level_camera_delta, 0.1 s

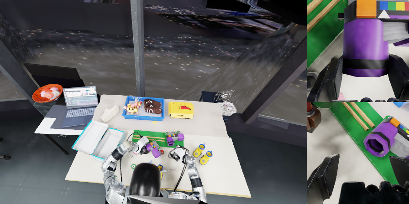R 181 946 403, -50 53 68, 67 -27 70, 69. L -18 954 406, 57 78 25, 55 -13 -83, 50. Camera 1019, 3 74 67, 100 -3 0

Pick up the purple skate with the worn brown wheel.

R486472514520489457499 L509441523484471468459
